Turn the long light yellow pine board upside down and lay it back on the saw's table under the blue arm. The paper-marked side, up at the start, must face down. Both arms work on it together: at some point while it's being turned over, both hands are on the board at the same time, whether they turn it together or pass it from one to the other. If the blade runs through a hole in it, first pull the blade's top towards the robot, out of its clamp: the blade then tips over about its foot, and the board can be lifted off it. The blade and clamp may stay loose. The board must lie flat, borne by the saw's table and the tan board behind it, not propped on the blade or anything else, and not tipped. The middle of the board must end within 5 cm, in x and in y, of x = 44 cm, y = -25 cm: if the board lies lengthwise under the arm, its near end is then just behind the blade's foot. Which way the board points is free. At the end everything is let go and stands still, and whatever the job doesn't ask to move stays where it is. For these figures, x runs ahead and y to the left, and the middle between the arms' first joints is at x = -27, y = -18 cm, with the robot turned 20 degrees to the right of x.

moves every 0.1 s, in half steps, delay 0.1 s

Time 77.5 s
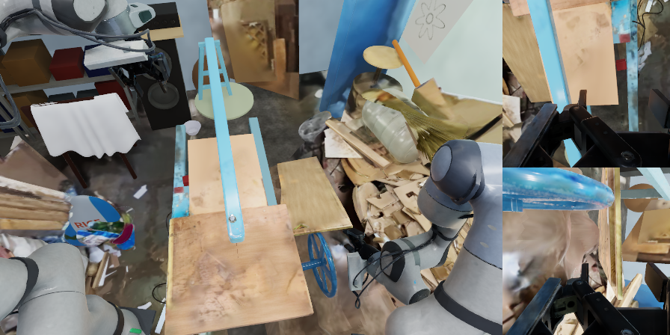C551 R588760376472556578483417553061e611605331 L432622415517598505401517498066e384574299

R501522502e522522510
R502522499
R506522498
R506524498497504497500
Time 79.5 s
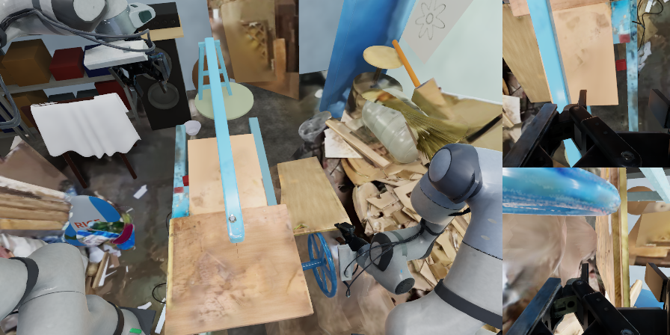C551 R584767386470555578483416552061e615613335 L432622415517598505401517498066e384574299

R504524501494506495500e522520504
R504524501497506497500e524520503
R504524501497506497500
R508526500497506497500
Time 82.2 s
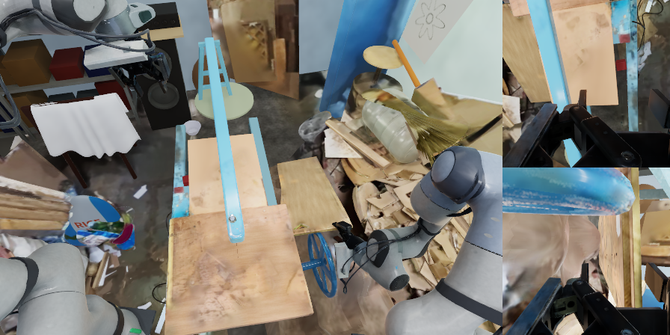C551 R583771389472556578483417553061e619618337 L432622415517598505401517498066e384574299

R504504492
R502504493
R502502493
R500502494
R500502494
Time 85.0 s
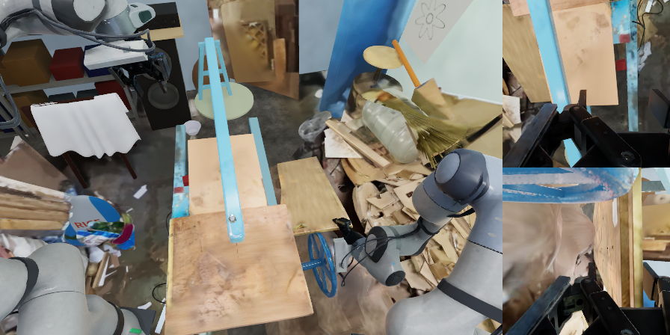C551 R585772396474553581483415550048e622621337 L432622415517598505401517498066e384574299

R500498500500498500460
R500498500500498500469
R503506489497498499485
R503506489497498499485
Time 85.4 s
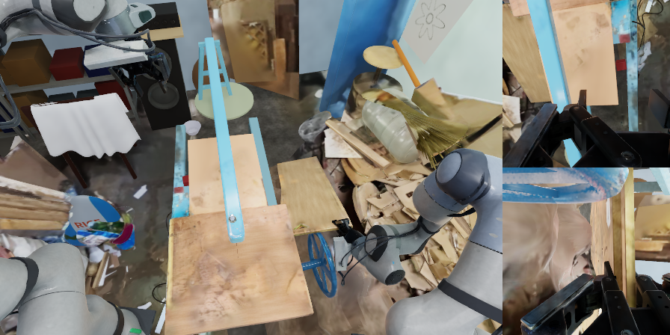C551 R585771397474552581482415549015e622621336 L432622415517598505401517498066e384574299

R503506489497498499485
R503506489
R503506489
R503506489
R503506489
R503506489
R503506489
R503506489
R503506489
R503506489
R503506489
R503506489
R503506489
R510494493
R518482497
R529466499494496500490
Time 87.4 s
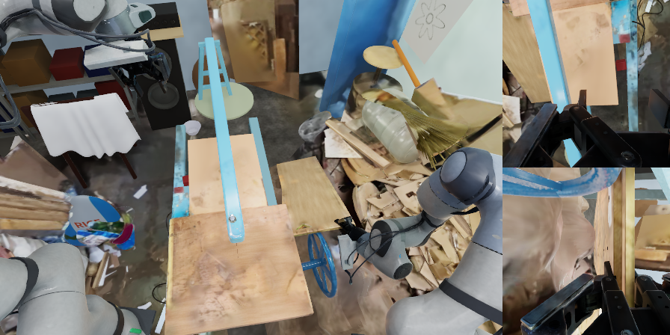C551 R589769398469557576477418552015e623616334 L432622415517598505401517498066e384574299

R545382497489502505490
R532376490489504505490
R524372482489506505490
R518368476489506505490
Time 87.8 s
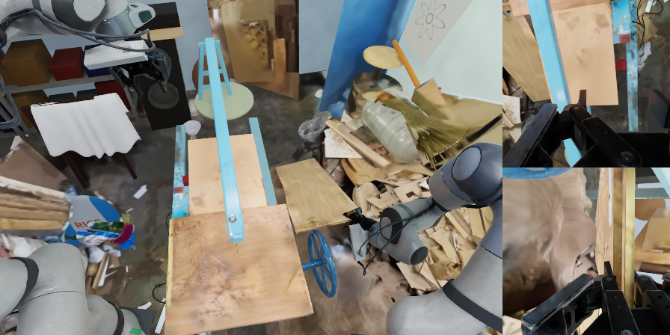C551 R595760400468561573476421556016e622608329 L432622415517598505401517498066e384574299

R515366474491506505490
R511372476491506505490
R507378477494508506490
R504392480495508506490
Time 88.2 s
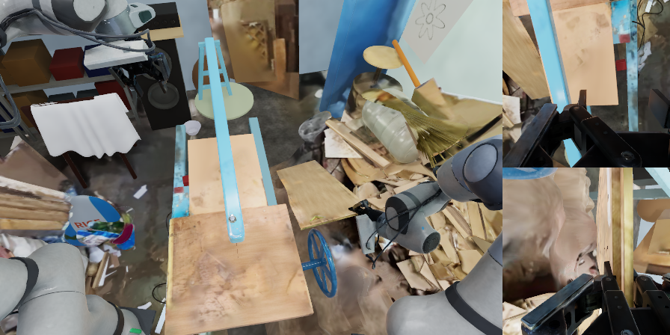C551 R597747399468566568474425561016e618597321 L432622415517598505401517498066e384574299

R502404480498510507490
R501422483499510509490
R502436485500510508490
R501446489500510508490
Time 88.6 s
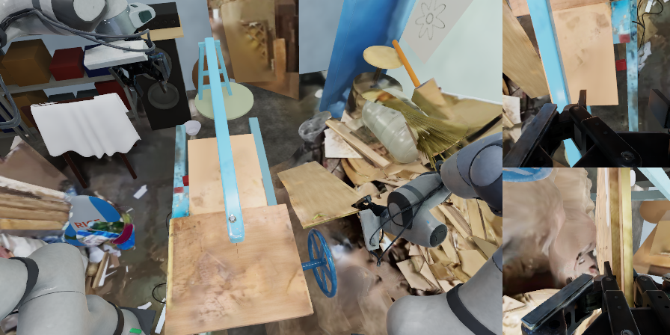C551 R597742398468567567473426562016e615592317 L432622415517598505401517498066e384574299

R501450491500510508490
R500450492500510508490
R500450492500510508490
R500450492500510508490
R500450492500510508490
R501436491500510506490
R503422489500508506490
R505400488497506505490
R505382484496504501490
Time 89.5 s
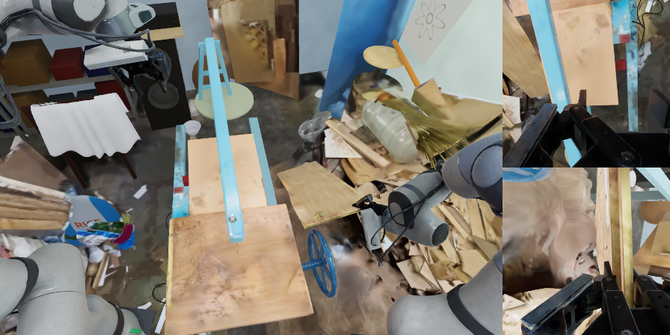C551 R598740398467568566473426562016e614591315 L432622415517598505401517498066e384574299

R505364482496504499490
R504354478497504499490
R504348474497504497490
R504348474497504497490
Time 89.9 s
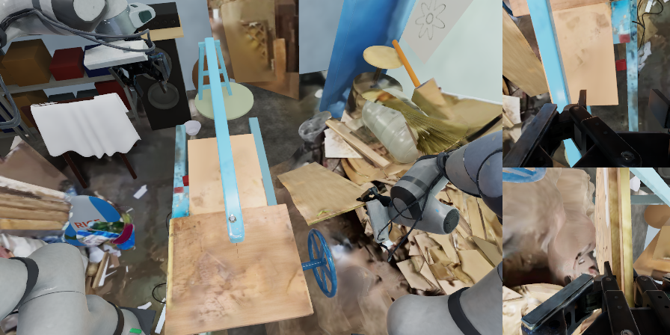C551 R599727398467571562469430564016e608583306 L432622415517598505401517498066e384574299

R506348473497504499490
R506350473497506499490
R504350474499508498490
R502352474500508500490
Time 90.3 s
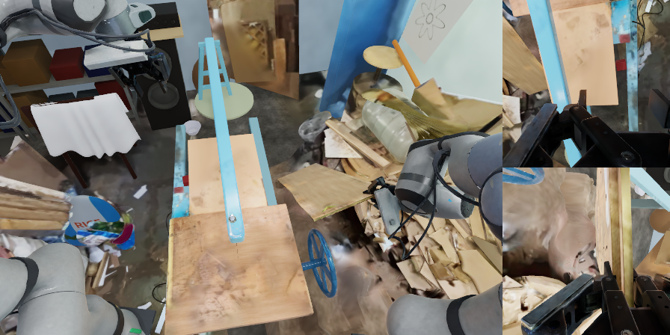C551 R601714396467575558466433566016e599577295 L432622415517598505401517498066e384574299

R500352473500510500490
R500352473499510503490
R497360476499510504490
R497368476501512504490
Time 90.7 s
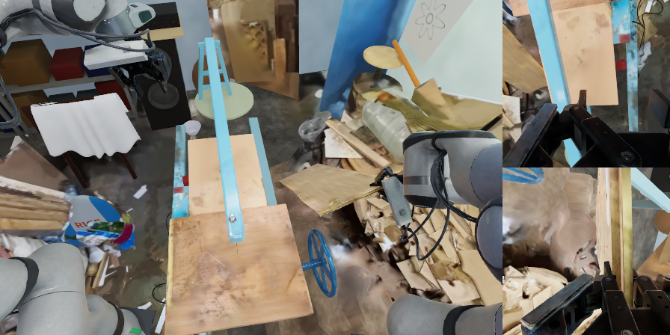C551 R602699394469578554462438568016e589573281 L432622415517598505401517498066e384574299

R499384477502512506490
R500396479502512506490
R500414485504512507490
R499430490504512507490
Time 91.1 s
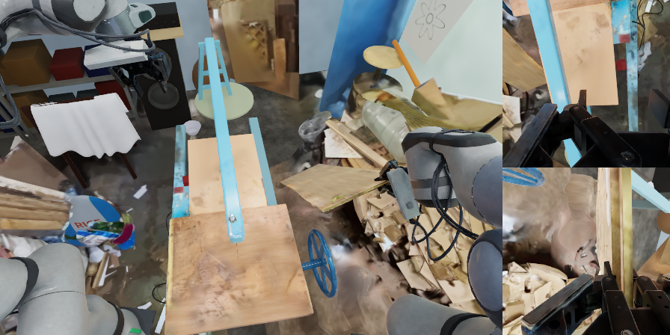C551 R602691392470579553462439569016e583572273 L432622415517598505401517498066e384574299

R498440494504510507490
R497444497504510507490
R496444499505510509490
R496444499505510509490
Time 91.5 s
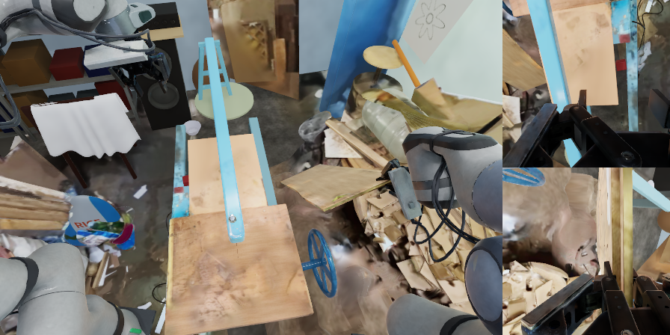C551 R602690391470579553462439570016e581572270 L432622415517598505401517498066e384574299

R496444499505510509490
R496444499504510507490
R496432499504510507490
R497420499504510505490
R498402501501512504490
R499388503498514501490
R500386506496516499490
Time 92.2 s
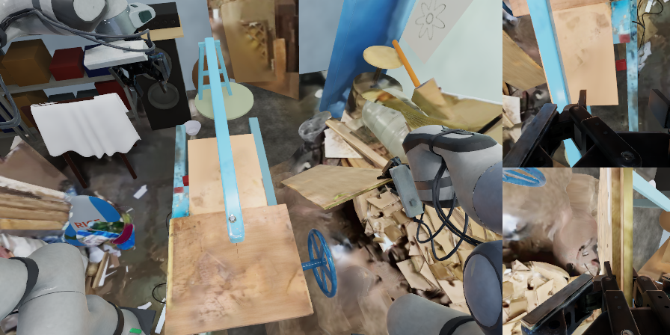C551 R602687391471580552462441571016e580573269 L432622415517598505401517498066e384574299

R500392508494518500490
R501406510493518498490
R504418511491518499490
R504430511493518498490
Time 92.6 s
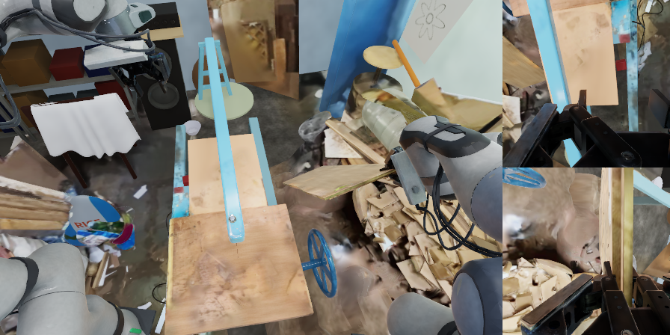C551 R602679392474583548463445575016e576573265 L432622415517598505401517498066e384574299

R504440513493516498490
R505448509496516499490
R506454505498514501490
R505458503500512500490
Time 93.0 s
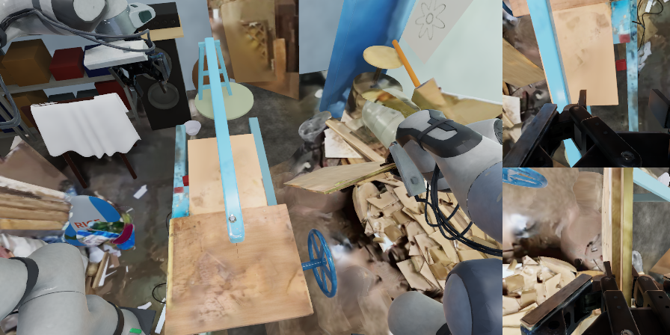C551 R602676393476585546464448578017e574574265 L432622415517598505401517498066e384574299

R504458501500512500490
R504458501500512500490
R503458501501512502490
R503458501501512502490
R503458501501512502490
R496450514501510502490
R489440524501508502490
R480430544499504503490
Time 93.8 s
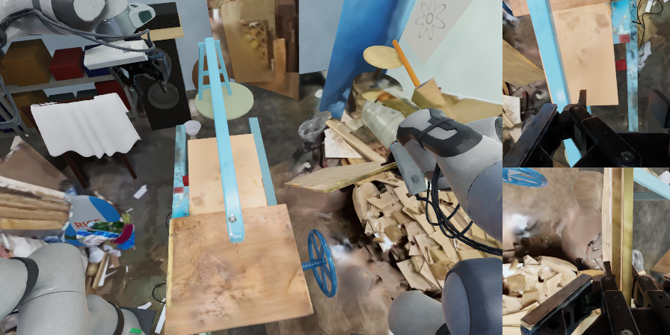C551 R602675394476586546465449578017e574574265 L432622415517598505401517498066e384574299

R470424558499502503490
R462420573497502503490
R456420587495500504490
R451420599494502506490
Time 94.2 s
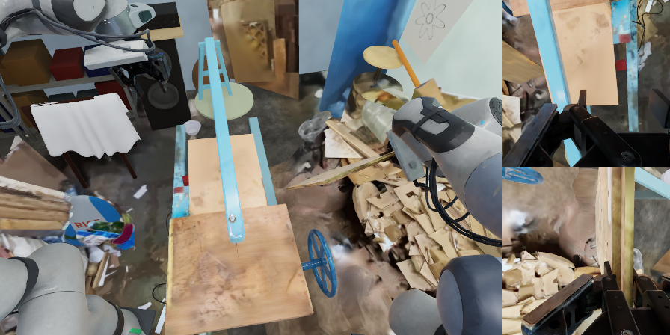C551 R600668399479588543462452579016e573574266 L432622415517598505401517498066e384574299

R451414607493504511490
R500500500500500500484
R500500500500500500485
R503504489500500500485
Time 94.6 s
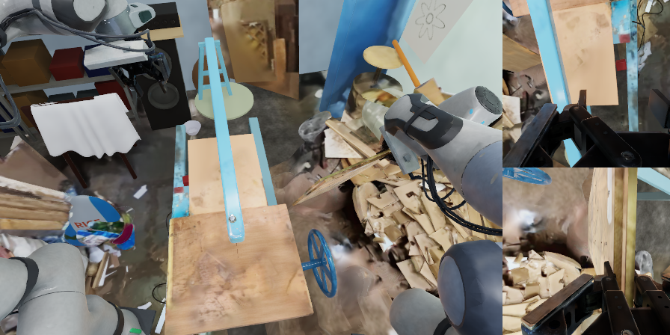C551 R600671400481591538461458582015e575574270 L432622415517598505401517498066e384574299

R500494494503500501485
R493480504
R488476508
R488476508
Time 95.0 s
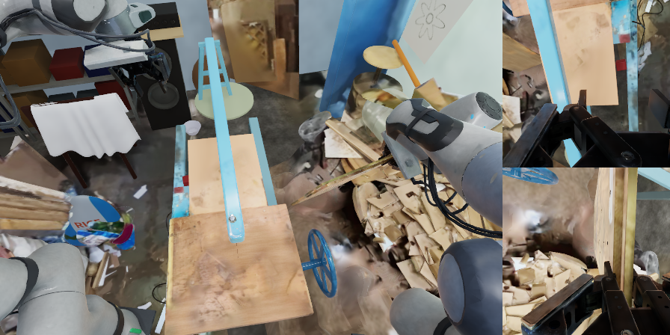C551 R601673398481591536461459582015e575574270 L432622415517598505401517498066e384574299

R488476508
R488476508
R488476508
R488476508
R488476508
R488476508
R483470518504500501490
R480466529503502501490
R474458546498504501490
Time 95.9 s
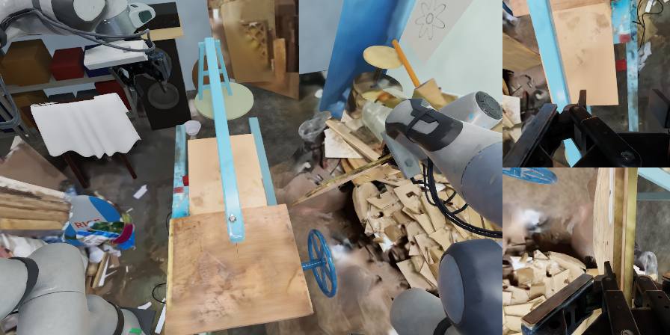C551 R600672399481591537459458581016e575574270 L432622415517598505401517498066e384574299

R472456559494506500490
R472454573489508499490
R475454589485510500490
R488466577489510504490
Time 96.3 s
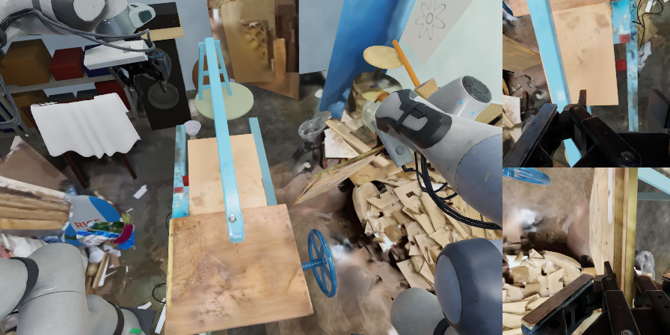C551 R594666406484592535459462583015e576574273 L432622415517598505401517498066e384574299

R492466584489510505490
R494464588487510504490
R494468575489508504490
R487460581489508505490
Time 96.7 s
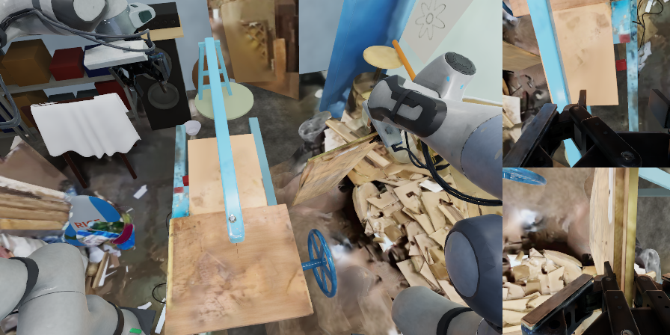C551 R592663414486594531461466586016e581573279 L432622415517598505401517498066e384574299

R485454586489508505490
R488460575491508505490
R485452582489508505490
R483446589489510505490
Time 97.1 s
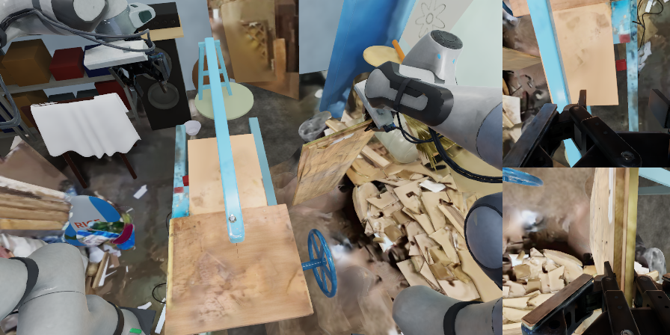C551 R589658422488596527463471588015e590574287 L432622415517598505401517498066e384574299

R479430594489510505490
R474422600489510505490
R477412595490510507490
R482404589492512507490
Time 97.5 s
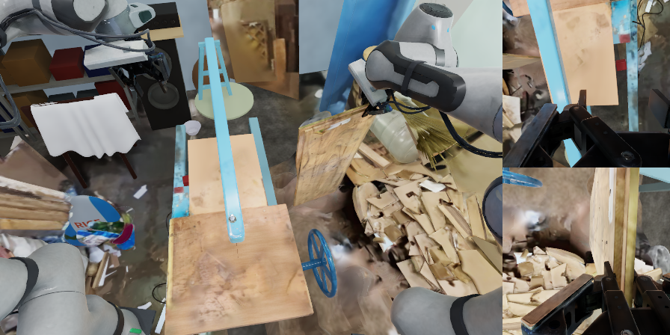C551 R586650431490597521465477591016e600578297 L432622415517598505401517498066e384574299

R488398577494514508490
R493392565496514508490
R497388551498514507490
R500386540500516506490
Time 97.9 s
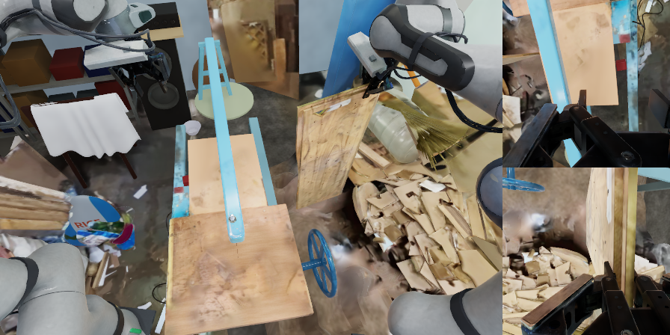C551 R585635436491599515469483594016e604583308 L432622415517598505401517498066e384574299

R508388527502518506490
R515392516502518506490
R524402503500518506490
R529410493499520504490
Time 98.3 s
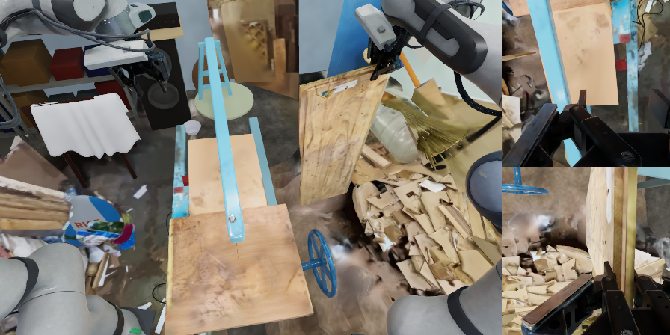C551 R586620434492599514474485595016e603585311 L432622415517598505401517498066e384574299

R535420483497522505490
R537428476497522505490
R539432469499522504490
R539434463499522504490
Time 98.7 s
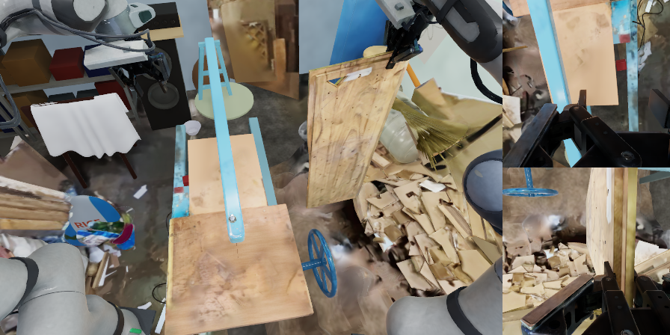C551 R592607427493599511482488598016e602584311 L432622415517598505401517498066e384574299

R540434454499522504490
R540434448500522506490
R541436441500522508490
R540438440500522508490
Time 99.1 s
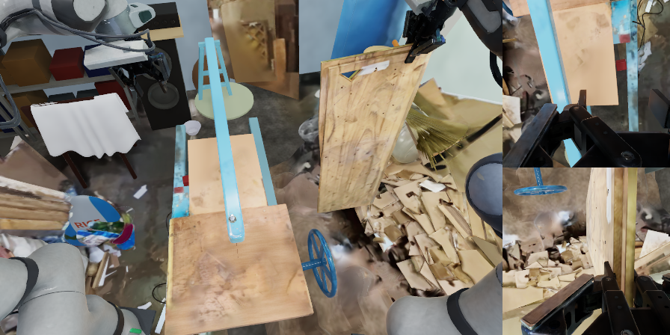C551 R598598419495599509489490599016e601583308 L432622415517598505401517498066e384574299

R541442437500522506490
R541446437500522506490
R541448437500522506490
R541450437502522506490
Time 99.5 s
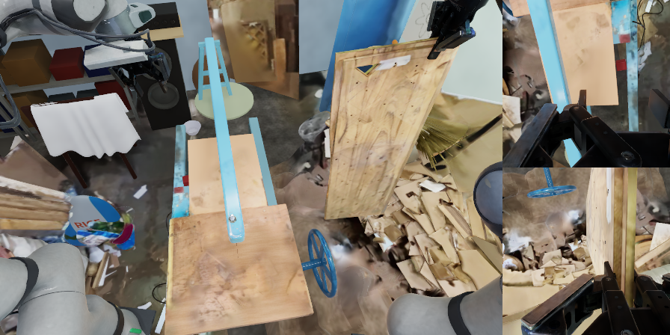C551 R603589406495600508496492600016e600579301 L432622415517598505401517498066e384574299

R539450438502522506490
R539452438502520506490
R536456441501520504490
R535460445501518504490
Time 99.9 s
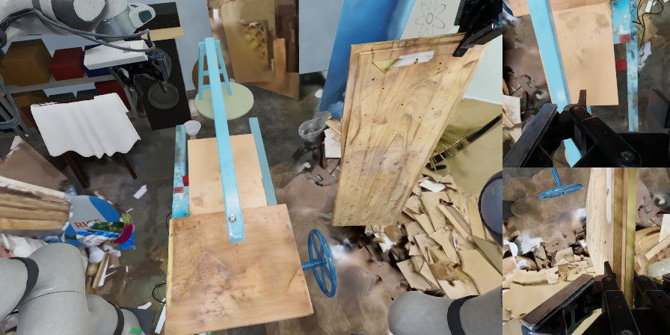C551 R608579393496600507505493600016e598576294 L432622415517598505401517498066e384574299

R532466455502516506490
R531470463504514505490
R528476477504512507490
R526482488504510507490
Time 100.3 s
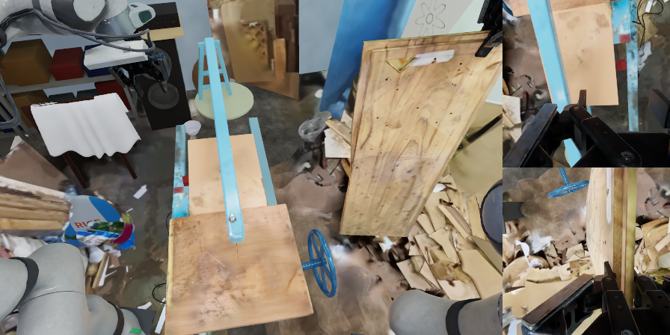C551 R610574384496600506510494599016e597575290 L432622415517598505401517498066e384574299

R523490501504508505490
R523496512504506505490
R522500518504504505490
R522502523504504507490
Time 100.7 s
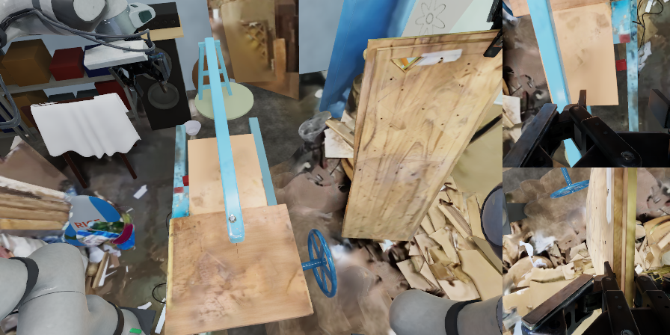C551 R610572380497600506512494599016e596574288 L432622415517598505401517498066e384574299

R522502523506504506490
R522502523506504506490
R522502523506504505490
R522502523506504505490
R524502522506504505490
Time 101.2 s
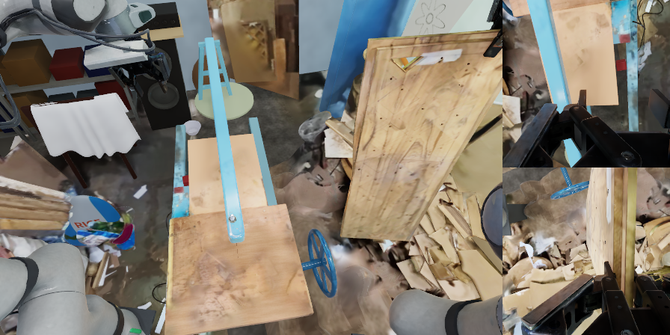C551 R610572380496600506512494599015e596574288 L432622415517598505401517498066e384574299

R524502522506504505490
R524502522506504505490
R524502522506504505490
R524502522506504505490
R520502523506504505490
R513502523
R506504521
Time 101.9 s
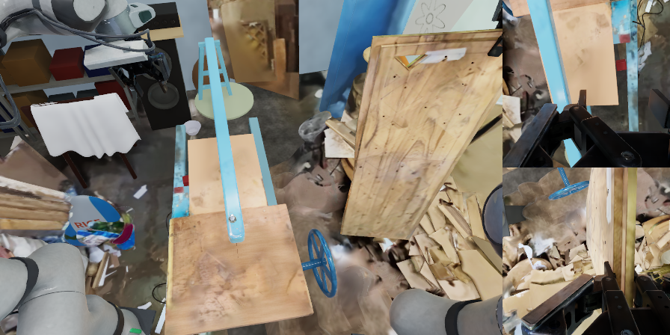C551 R613572381495600508514493599015e596574288 L432622415517598505401517498066e384574299

R501504516
R498504513
R497504511
R497504511
R497504511
R499504511
R499504511
R499504511
R499502511
R499502511
R499502509
R497500509
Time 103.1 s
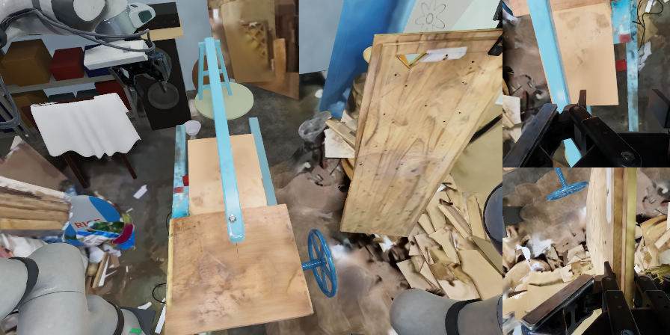C551 R614573382494599508514492599015e597574289 L432622415517598505401517498066e384574299

R497500509
R496500508
R496500508
R496500508
R498500507
R498500507
R498500507
R498500507
R498500507
R498500507
R497500505
R497498505
R497498505
R497498505 L513500500495498497500
R497498505 L525500499492494494500
R497498505 L544500499484488488500
R497498505 L556500499477484486500
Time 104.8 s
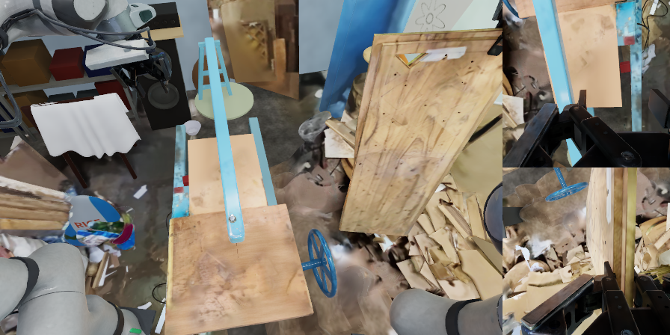C551 R614573382494599509514492599015e597575289 L435622415521598503402521496066e386574300

R497498505 L575500500470478484500
R497498503 L589500502466474483500
L599500501463472482500
L601500500462470485500
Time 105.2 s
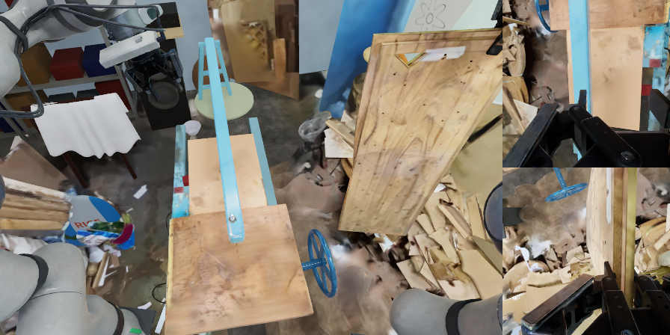C551 R613573383494599509514492599015e597575289 L447623413535593489407533483066e395574305

L568500502472478492500
L565498501473478494500
L572496497471476488500
L553494494476478491500
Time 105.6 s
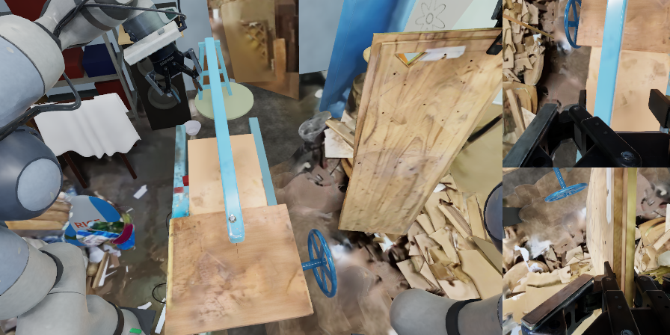C551 R613573383494599509514492599015e597575289 L459623414544588481412537471066e406575310

L555498496472478490500
L565498493468476485500
L551498495474480489500
L557502495472478490500
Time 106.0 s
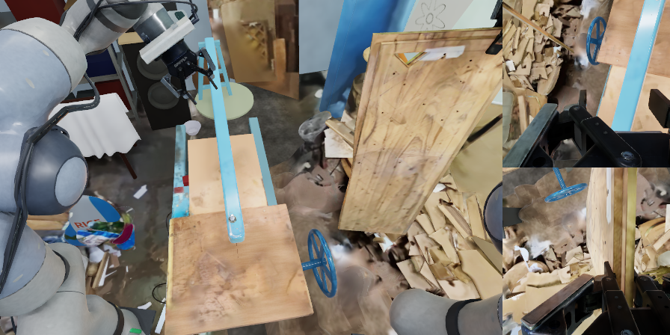C551 R613573383494599509514492599015e597575289 L470623413554580475419541459066e413576313

L570500491467476487500
L558498491471480488500
L565502488469480489500
L572504484466478485500
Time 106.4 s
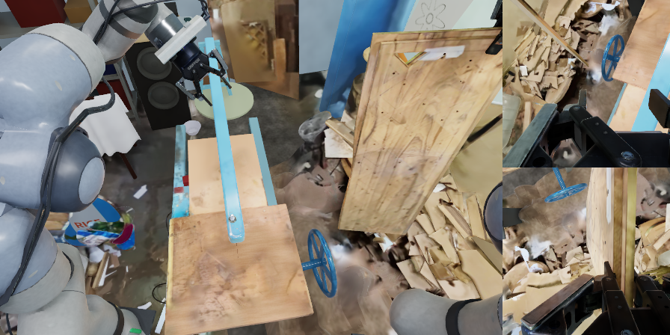C551 R613573383494599509514492599015e597575289 L480623413563572471426542447066e417578315

L562504483469480487500e501502504
L567508479468480485500
L574508481467476481500
L566504484470478484500
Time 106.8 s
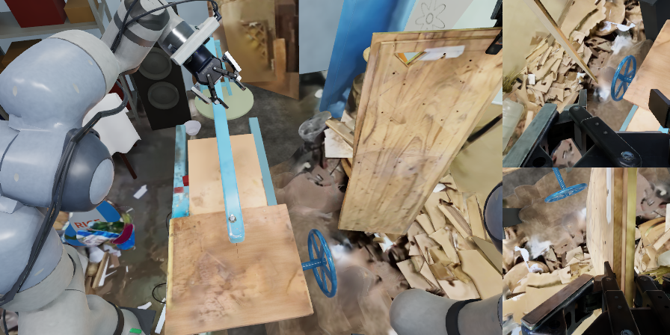C551 R613573383494599509514492599015e597575289 L490624411570563467434540436066e420579317

L571508480467478483500
L578508476467478483500
L573508478470478484500
L580512473468478485500
